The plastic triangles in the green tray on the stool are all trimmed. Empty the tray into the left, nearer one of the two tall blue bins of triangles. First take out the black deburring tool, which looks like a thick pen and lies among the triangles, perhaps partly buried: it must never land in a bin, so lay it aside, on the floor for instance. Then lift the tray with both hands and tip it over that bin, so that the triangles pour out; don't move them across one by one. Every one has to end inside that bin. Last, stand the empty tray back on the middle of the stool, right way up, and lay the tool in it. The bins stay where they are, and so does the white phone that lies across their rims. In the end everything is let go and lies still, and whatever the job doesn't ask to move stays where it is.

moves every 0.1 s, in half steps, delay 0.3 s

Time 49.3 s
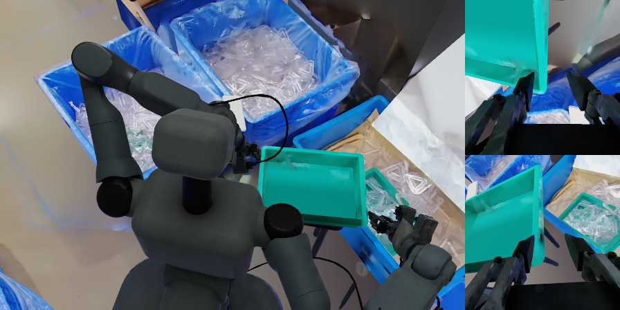C557 R604794389490568573594530484044e545731273 L513795437536592516407534509045e403699452

R534544460498512490500 L452468532
R516558469495510493500e476534492 L455472529
R506564475494510496500e478536491 L461476527
R496566482493510498500 L478488516
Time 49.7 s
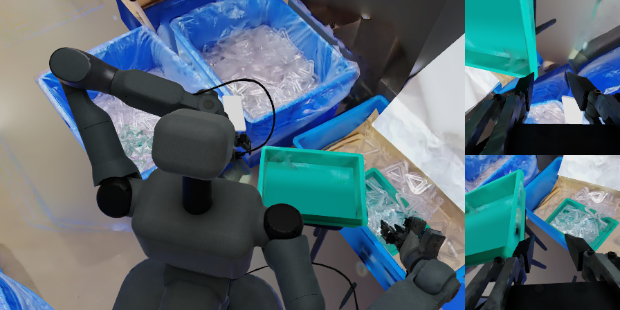C557 R613798382502567574595522478044e541735271 L504788442535592516407534509045e391701448

R491568486493508498500 L494496507
R486568490493508498500
R486570490491508499500
R482568492492506501500
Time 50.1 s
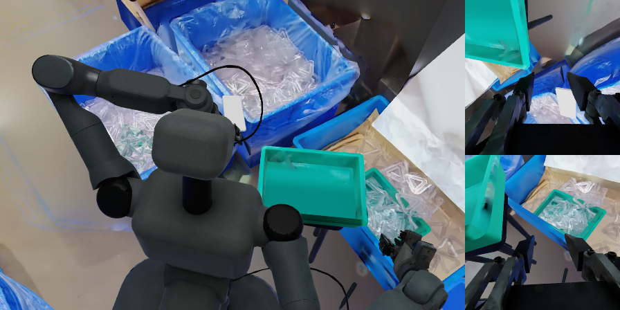C557 R614812377509571570594518470044e537740270 L499785445536592516407534509045e383702445

R481568494492506501500
R481568494492508501500
R479568495492508501500
R481570494492506501500
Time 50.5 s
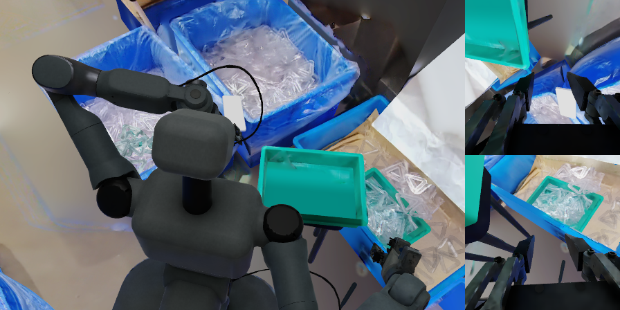C557 R612825376513575565592515465044e536743270 L499785445536592516407534509045e383702445

R479570495490506502500e513506501
R479568495490506502500e518502502
R479568495492506501500
R483570494492506501500
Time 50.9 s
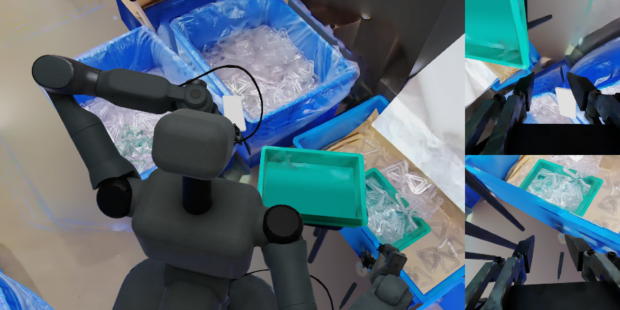C557 R609841374517579558590512458044e536747270 L499785445535592516407534509045e383702445

R483570495492506501500e527514505
R485570495490506502500e534510507
R484572491490506502500
R488572491490506502500
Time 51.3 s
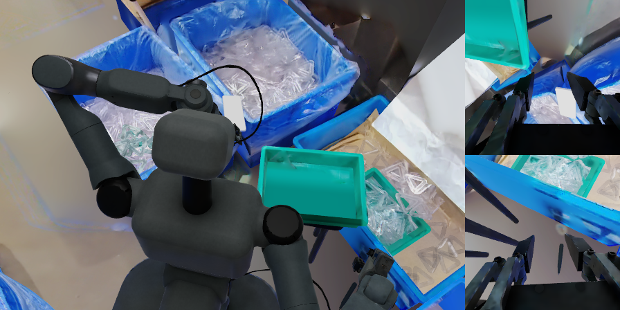C557 R606855373520583553588508453044e540750270 L499785445535592516407534509045e383702445

R490572491490508502500
R493572492490506502500e538524511
R490572491490506502500e546520515
R494572489490506502500
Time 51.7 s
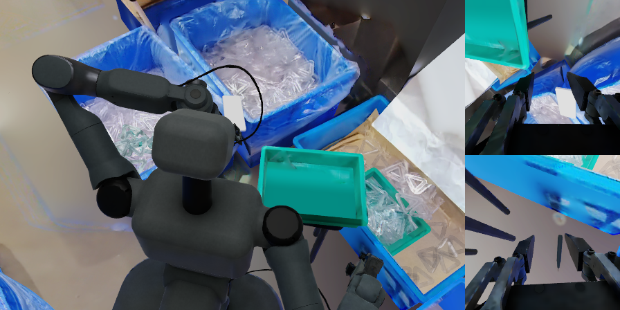C557 R604869371522586545585505448044e546755272 L499785445535592516407534509045e383702445

R494572489488506502500
R498572488488506502500
R498572490490504502500e538536522
R501574487490504502500e543532525
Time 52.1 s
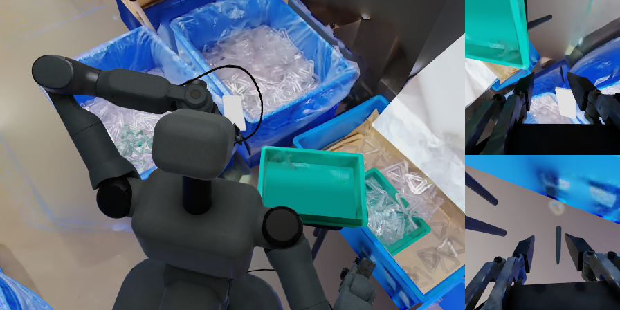C557 R603883369524590537583501444044e553761275 L499785445535592516407534509045e383702445

R503574486488504502500
R505572485491506503500
R506570487492506503500
R505544490494504502500e526516518
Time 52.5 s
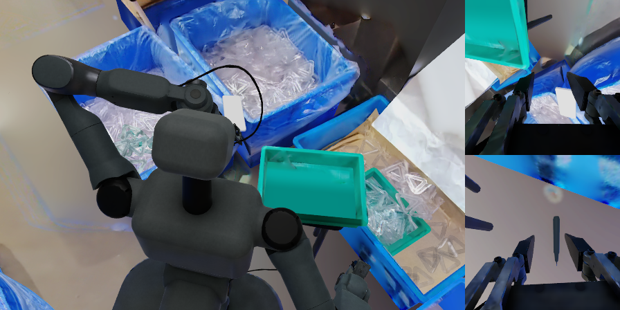C557 R604898367524592530581498442044e559769279 L499785445535592516407534509045e383702445

R505538492e530510519
R508540493496500501500
R503544486495502504500
R504528494
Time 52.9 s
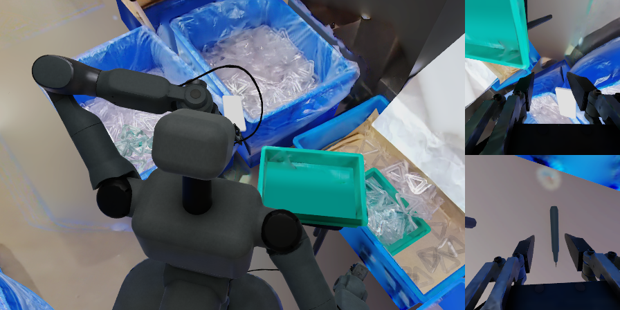C557 R605907366523594526580498439044e562775283 L499785445535592516407534509045e383702445

R502522495498502501500
R503520497
R503520497498502501500e517506513
R502518495e519502512
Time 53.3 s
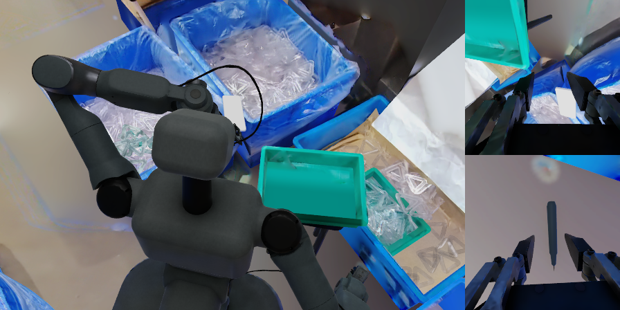C557 R606914365522595524579498439044e565779285 L499785445535592516407534509045e383702445

R503514497
R501512497
R501512497498502501500
R502512499
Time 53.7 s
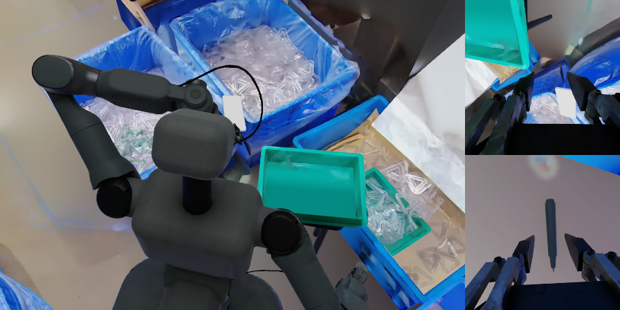C557 R607918364522595523578497438044e567780287 L499785445535592516407534509045e383702445

R499510498
R497506497e508498505
R497504497e510496503
hold
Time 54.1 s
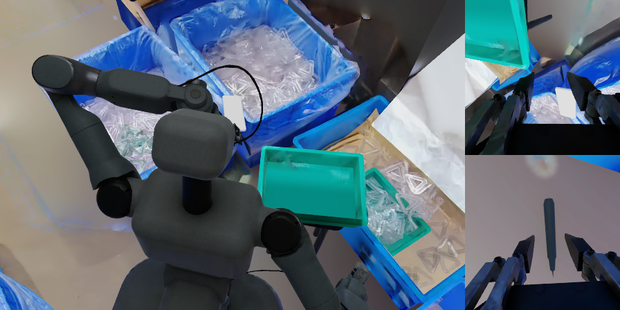C557 R607920365522595523578497437044e568781288 L499785445535592516407534509045e383702445

R499502496
hold
hold
R505512496503500501495
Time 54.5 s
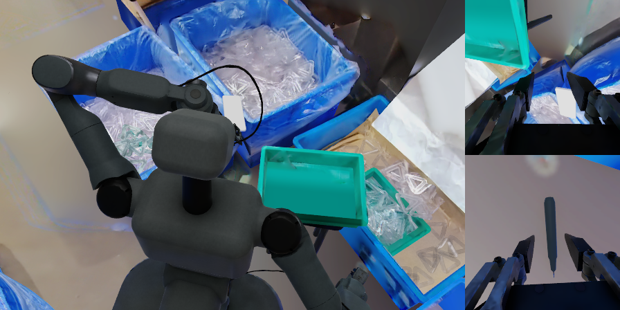C557 R607920365522595523578497437044e569782289 L499785445535592516407534509045e383702445

R509522497504500500495
R512530498502500499494
R508532504
R505526507501500502489
R505520507500500500490
R503510503502500499465
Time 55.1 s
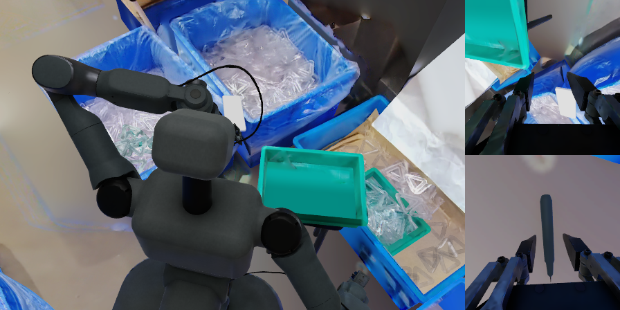C557 R609925364521595524578498438037e569784290 L499785445535592516407534509045e383702445

R499504503502502499470
R500500500500500500482
R498500501500500500485
R498500501500500500485
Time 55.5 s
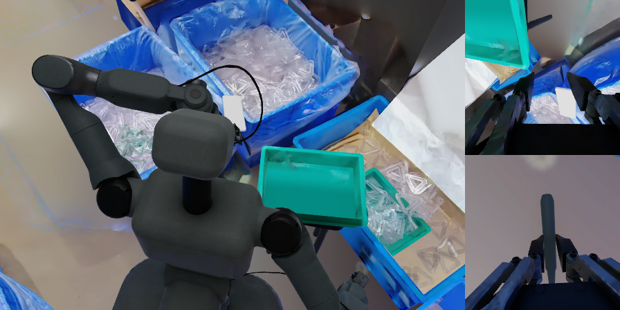C557 R609928365521595525578499437016e569786292 L499785445535592516407534509045e383702445

R500500500500500500485
R497486499
R496470500
R496452501499498498490
R497440503
R493446505
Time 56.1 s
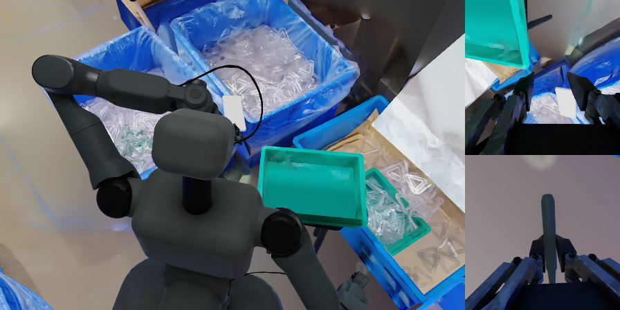C557 R608925364521595524578499437015e569784290 L499785445535592516407534509045e383702445

R495454504499498498490
R498474505
R500490506
hold
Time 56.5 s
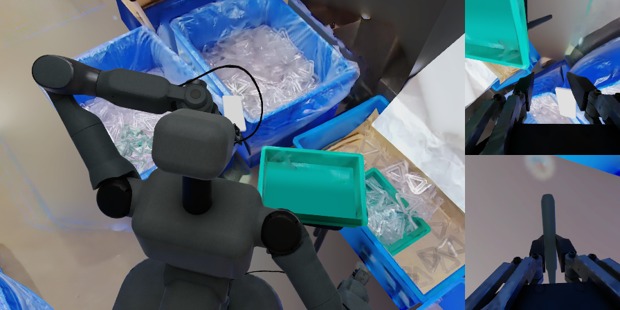C557 R607915364522595524578497438015e569778287 L499785445535592516407534509045e383702445

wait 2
R498472505502496499490
R495446510504492499490
R490416519506486500490
R487396522506484500490
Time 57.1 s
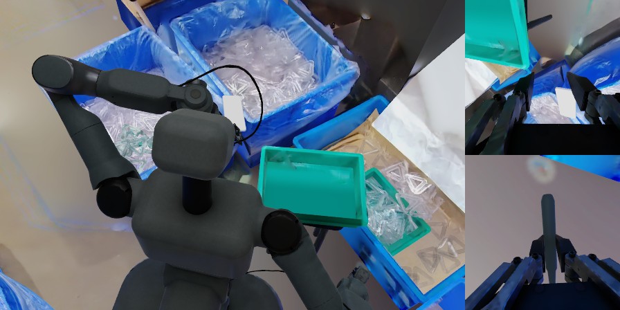C557 R607912364523594524579497439015e569773286 L499785445535592516407534509045e383702445

R491386521506482498490
R491382522508480497490
R498382518508480497490
R503382514508480497490
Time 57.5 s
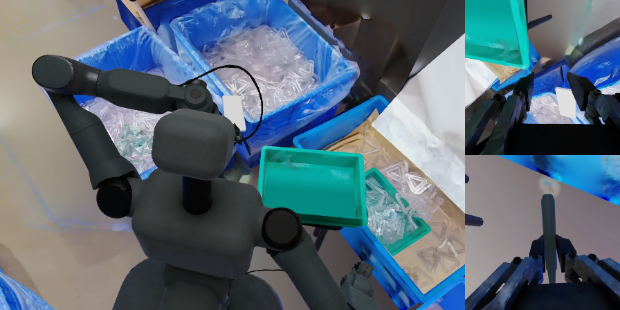C557 R605893367520593530585499447015e569759282 L499785445535592516407534509045e383702445

R509382512508480493490
R513382512508480493490
R516382513506480493490e433460474
R521382511505478490490e426478474
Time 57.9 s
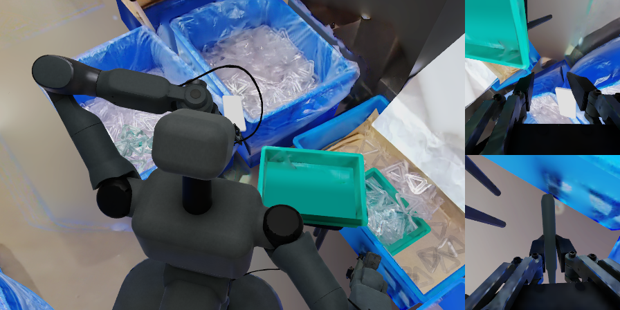C557 R605872370517591537591499459015e565744279 L499785445535592516407534509045e383702445

R523382515509480488490
R523384515506478487490
R521384511503476486490e450492486
R520384514501474487490e450512484
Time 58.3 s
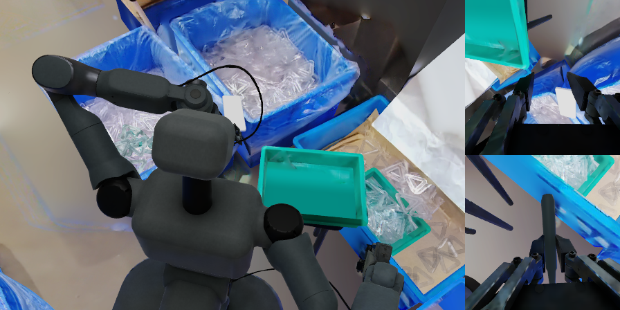C557 R608846372515588545597496475015e552734274 L499785445535592516407534509045e383702445

R520380520503476486490
R516380520503474484490
R507384519500470483490e483510494
R502386523498466482490e493530494
